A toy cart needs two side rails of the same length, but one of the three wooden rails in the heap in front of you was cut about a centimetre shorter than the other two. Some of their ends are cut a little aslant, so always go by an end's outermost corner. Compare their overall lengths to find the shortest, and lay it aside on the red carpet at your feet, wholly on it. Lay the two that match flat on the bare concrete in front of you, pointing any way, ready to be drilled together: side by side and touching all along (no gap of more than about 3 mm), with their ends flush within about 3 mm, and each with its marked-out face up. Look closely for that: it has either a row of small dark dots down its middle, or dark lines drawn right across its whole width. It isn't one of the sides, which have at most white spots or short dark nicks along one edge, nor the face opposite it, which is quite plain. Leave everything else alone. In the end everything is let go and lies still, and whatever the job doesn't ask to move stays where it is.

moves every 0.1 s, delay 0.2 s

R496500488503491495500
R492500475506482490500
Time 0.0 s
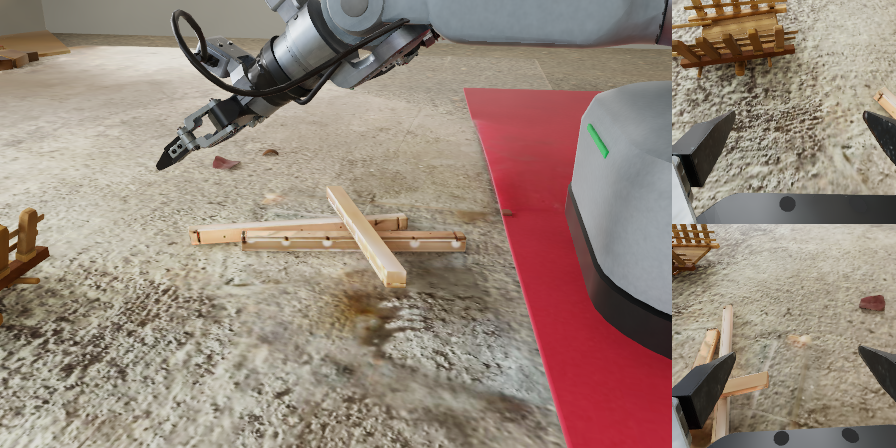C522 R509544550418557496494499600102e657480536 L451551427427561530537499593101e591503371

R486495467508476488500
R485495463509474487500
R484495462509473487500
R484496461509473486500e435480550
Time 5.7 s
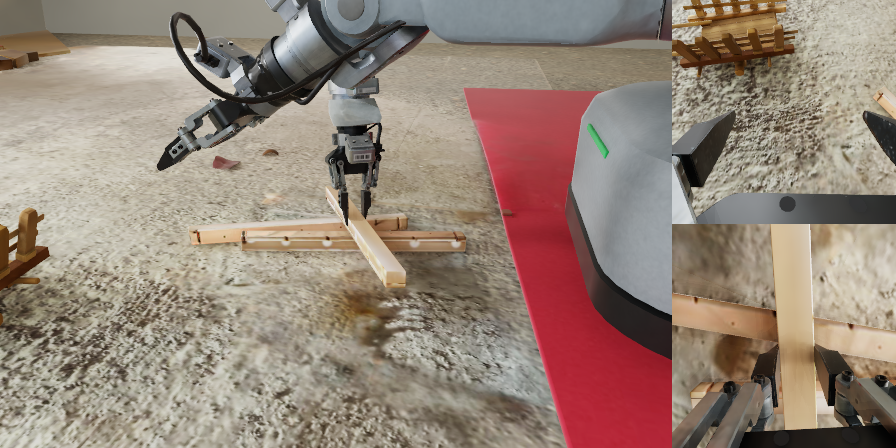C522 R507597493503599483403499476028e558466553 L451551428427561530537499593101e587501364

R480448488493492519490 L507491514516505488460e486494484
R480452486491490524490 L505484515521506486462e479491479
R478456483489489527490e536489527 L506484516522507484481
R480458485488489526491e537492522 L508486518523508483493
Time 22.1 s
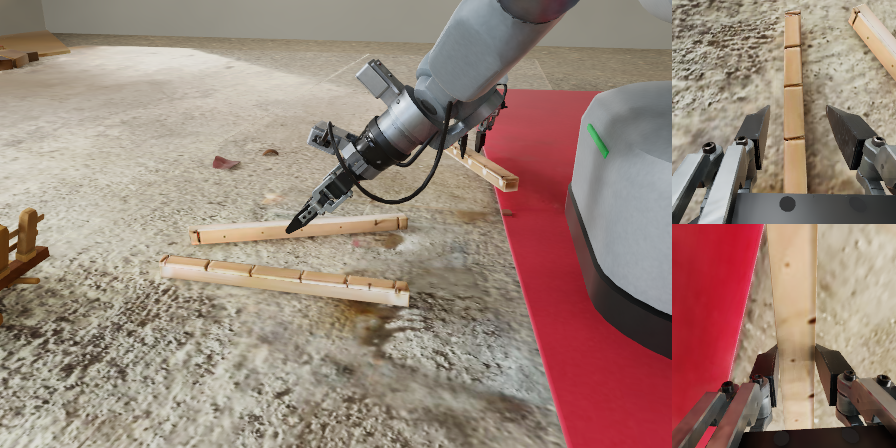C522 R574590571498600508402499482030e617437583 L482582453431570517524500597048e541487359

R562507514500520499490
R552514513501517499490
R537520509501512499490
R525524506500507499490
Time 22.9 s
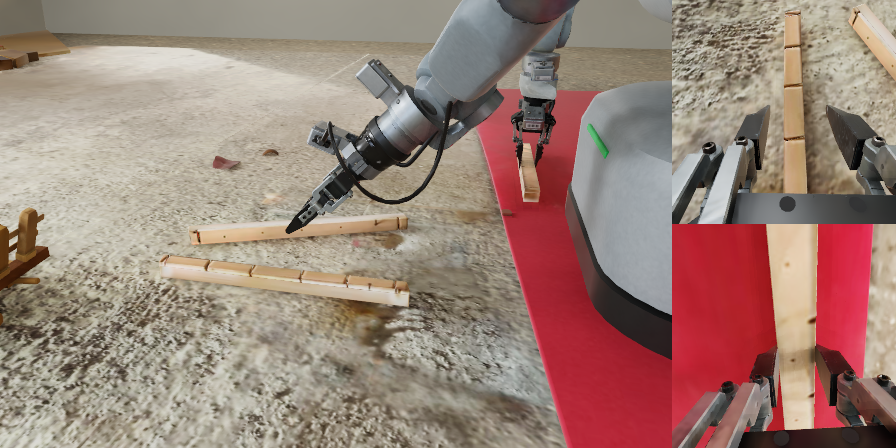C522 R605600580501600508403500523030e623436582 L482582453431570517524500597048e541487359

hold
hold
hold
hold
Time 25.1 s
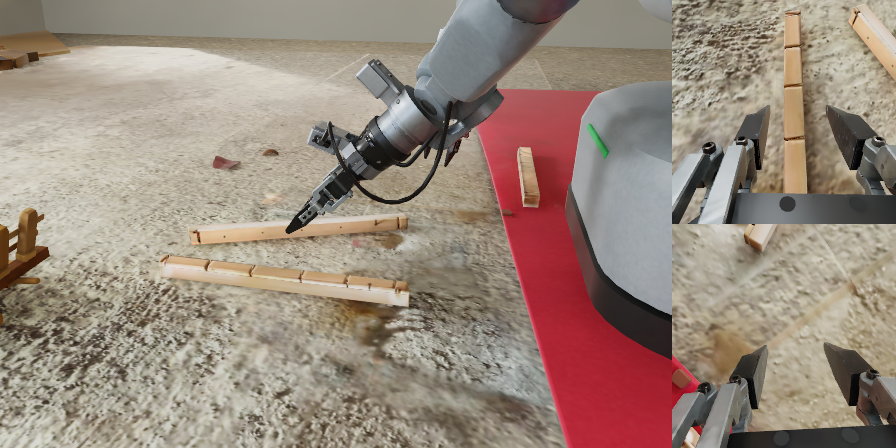C522 R541584539471595489436490576050e618447579 L482582453431570517524500597048e541487359

R443497464494515507500
R442497463493514507500
R442496465493514508500
R441496466493515508500
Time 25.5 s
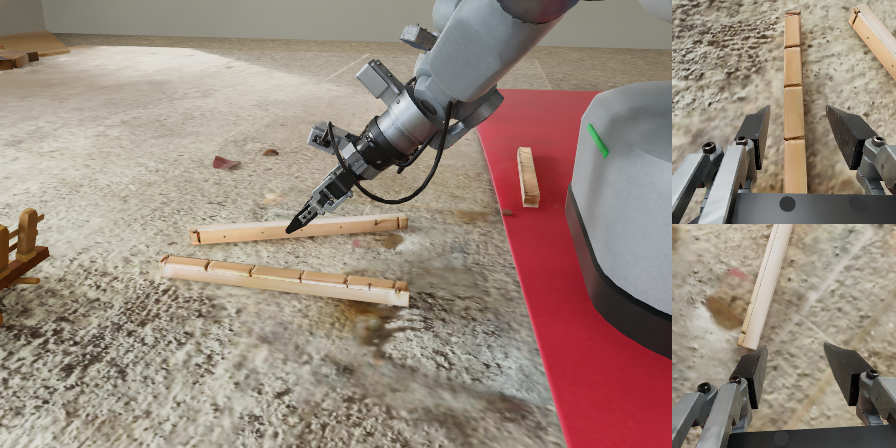C522 R521583525460591487452492588050e614461574 L482582453431570517524500597048e541487359

R445496467493514507500
R449497469494513506500
R460498479496511505500
R470498483497508504500e481514486
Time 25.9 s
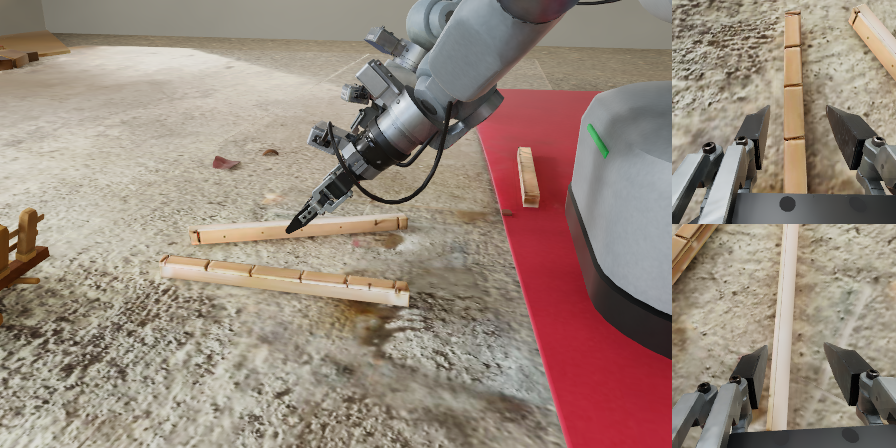C522 R499581511448585487472497596050e607475565 L482582453431570517524500597048e541487359

R485499494499504502500e487503496
R494499498
hold
hold
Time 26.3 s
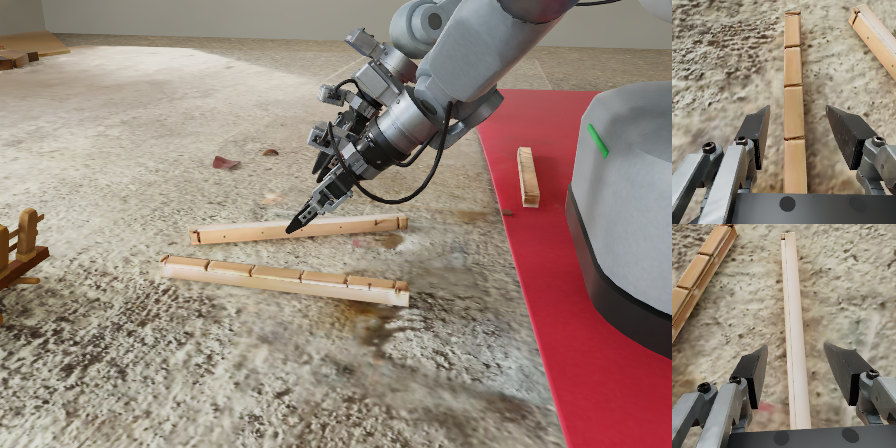C522 R489581506443582489481500598050e601482559 L482582453431570517524500597048e541487359

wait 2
R500518500
R500536500
R503546500
R503545503
R503537503
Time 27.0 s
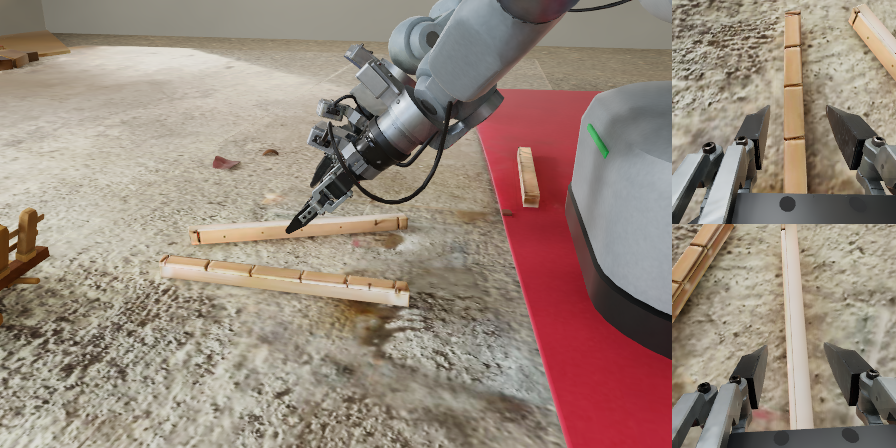C522 R489591505443581489480499598050e599485555 L482582453431570517524500597048e541487359

R502529503
R501519502
R501513501
R500507501500500500460
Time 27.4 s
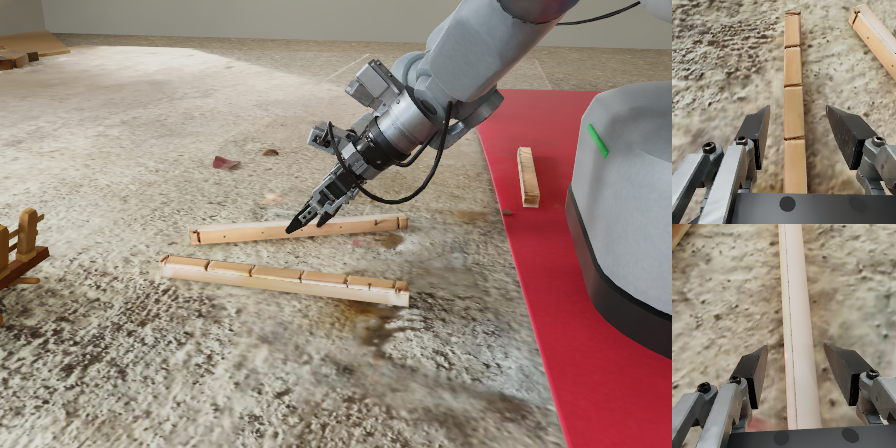C522 R489602506443582489481499598050e597488551 L482582453431570517524500597048e541487359

R500502500500500500460
R499500499500500500460
R499500499500500500475
R500500499500500500475
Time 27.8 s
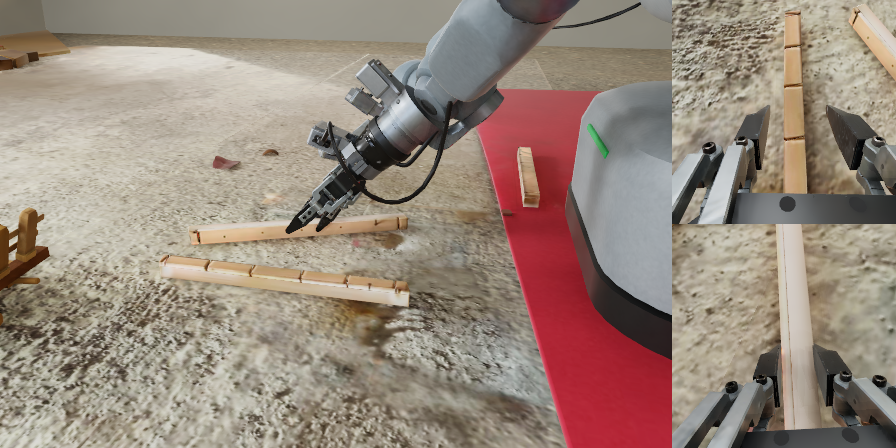C522 R489605506443582490481499598026e596489550 L482582453431570517524500597048e541487359

R500500499500500500475
R500482498498500499490
R500464498497500499490
R496452496491501500490 L497490513509499495506
R496453490485502499490e516487517 L493481526517498490506
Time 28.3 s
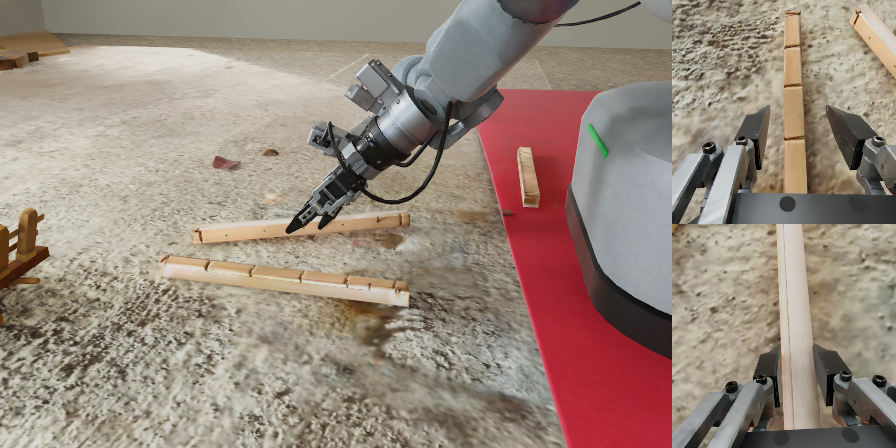C522 R490599507445583489481501598026e598487552 L482582453431570517524500597048e541487359

R496460490480504498490e515489514 L485468537522497488500
R497466490475506498490 L485465542524497486500
R497470493474506498490 L484463543525497486500
R498472494474506497490 L483464542525497486500
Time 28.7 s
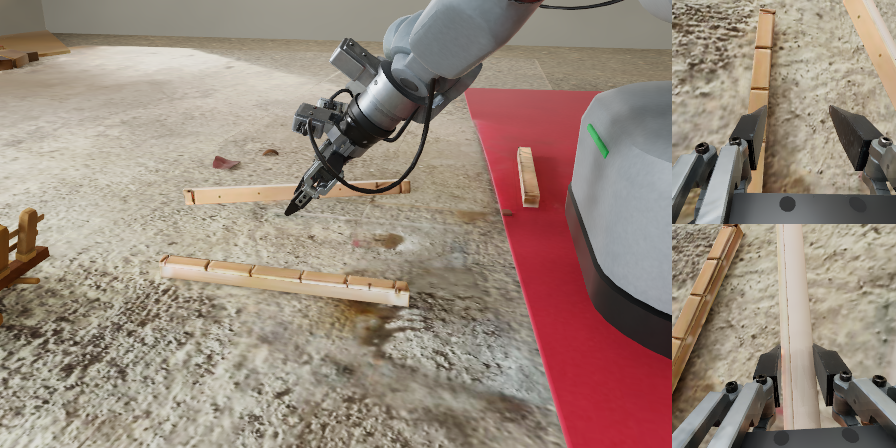C522 R489585503446580472486524596026e602482558 L481576463442575532518473595053e540485356

R498475496475505498490 L484467539523497487500e504504502
R498478497477505499490 L484470534521496488500e506507506
R499485499483505498490 L489478526517497490500
R500489499487503499490 L492485519512498493500
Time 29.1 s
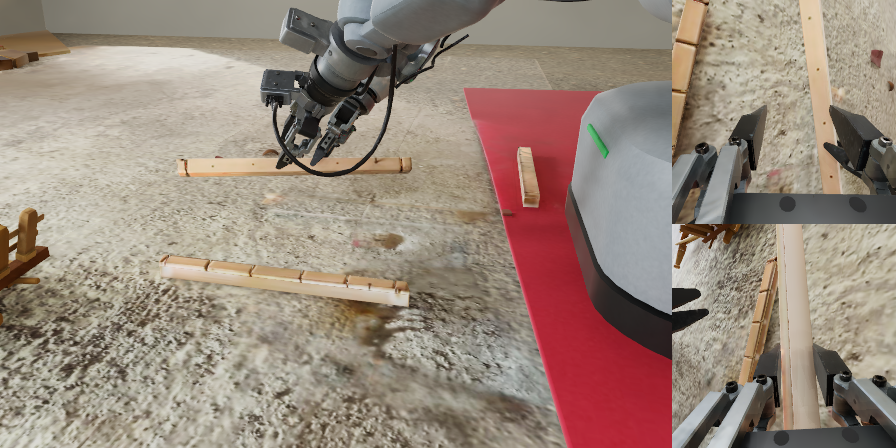C522 R488573499445566448494559581026e605480561 L476562481456570556506440580053e539484356

R500494500493501500490 L495493509506499497500
L498498504
hold
R500498499
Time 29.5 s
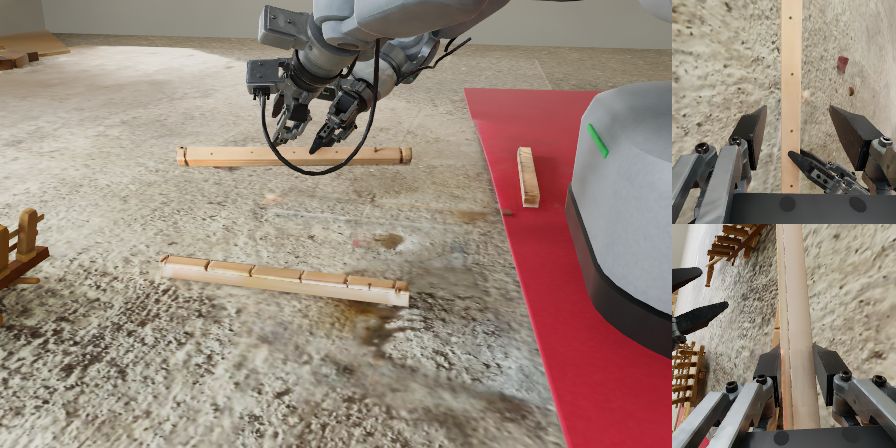C522 R488570499444559441498570572026e606480561 L474556487460565565498429570053e540486357

R500498498
R500498499
hold
hold
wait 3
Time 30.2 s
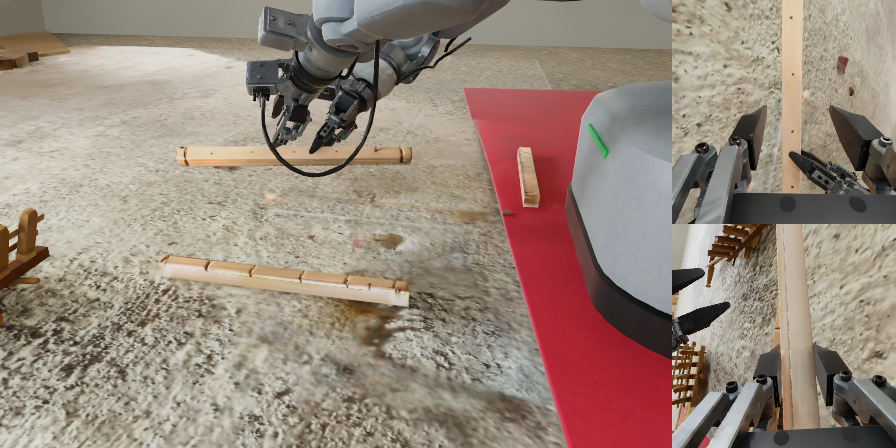C522 R488570499444558441498570571026e607480561 L473556487460565565499429570053e540487360

R501501500 L500514512
L500528524
L501533526499501500500
L498531521
L496521514
L497514509
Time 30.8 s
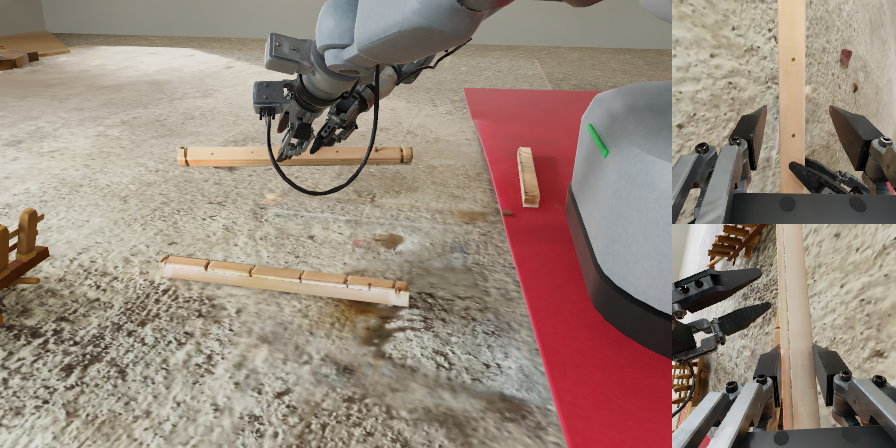C522 R488570499444558441498570571026e607480561 L474567497461565566500429570053e540490367

Re497495504 L496506502500499501460
Re497495504 L497502500500499501460e503503502
L499500499500500500460
L500500500500500500475
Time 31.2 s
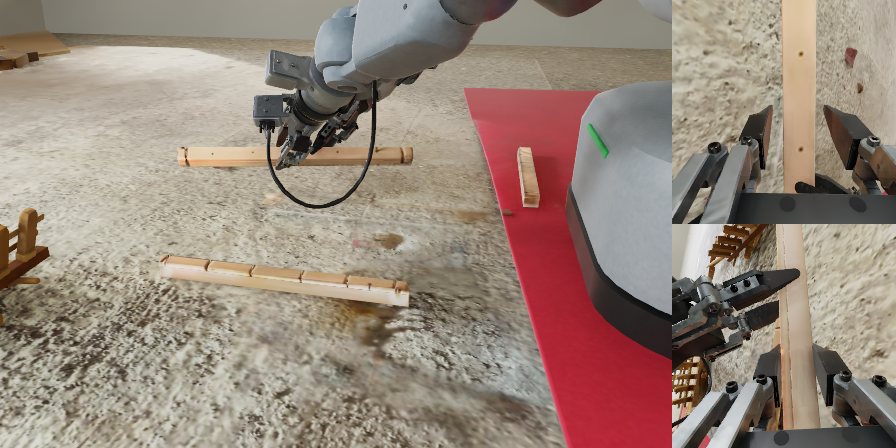C522 R488570499444558441498570571026e606479561 L473570500460565565500429571024e539492372

L500500500500500500477
L501500500500500500476
L501500500500500500476
R500500500500501500529
R500500500500501500529
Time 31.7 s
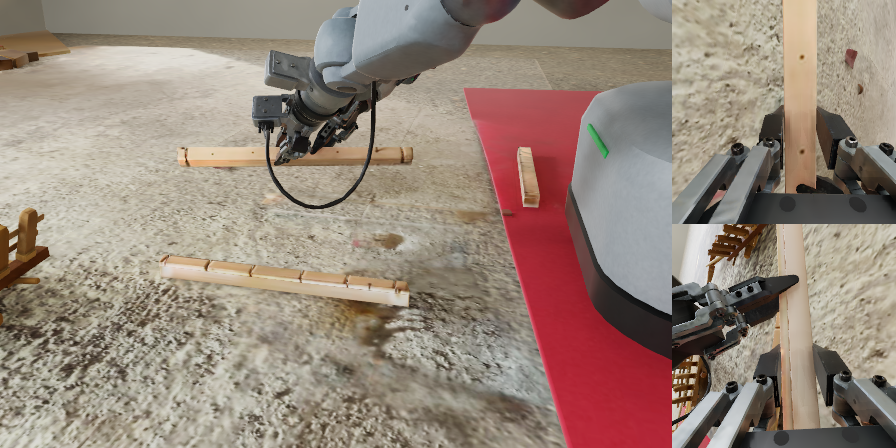C522 R488570499444558441498570571026e606479562 L473570500460565565500429570024e540492372

R501500500500500500525
R502501500500500500509
L498498500
L498499500
